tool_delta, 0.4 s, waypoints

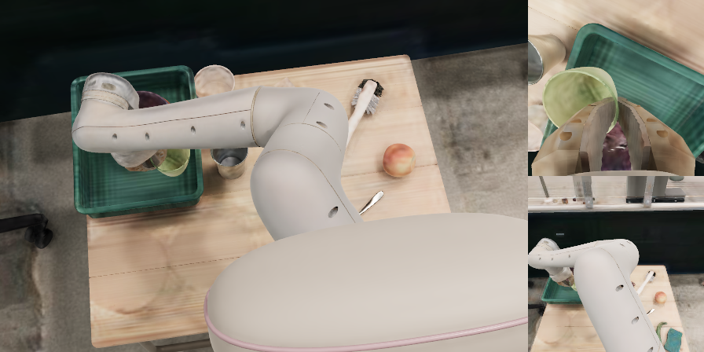R -219 1211 537, 13 99 9, -84 15 -53, 5. Camera 1362, 0 92 39, 100 0 0

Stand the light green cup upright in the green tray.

R491526551501501504495
